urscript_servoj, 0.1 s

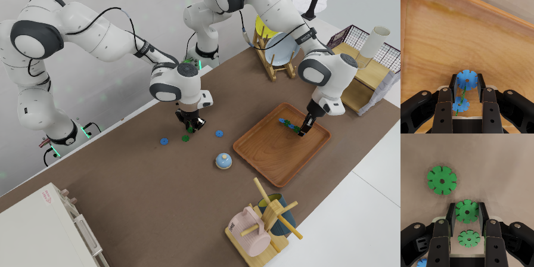R joints 66 15 -16 -125 5 139 -61, 349 16 13, 0 0 -100, 94 33 0, 32. L joints -24 32 19 -94 -31 123 -3, 683 353 37, 1 -26 -97, 32 -91 25, 32. Camera 877 -376 957, -42 36 -83, 65 76 -1
servoj([1.1476, 0.2633, -0.2775, -2.1744, 0.0839, 2.4334, -1.0647]) # right
rq_move(162) # right
servoj([-0.4128, 0.5643, 0.3333, -1.6424, -0.5345, 2.1404, -0.0515]) # left
rq_move(162) # left

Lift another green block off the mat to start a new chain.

servoj([1.1490, 0.2475, -0.2826, -2.1810, 0.0644, 2.4253, -1.0589]) # right
rq_move(178) # right
rq_move(254) # left
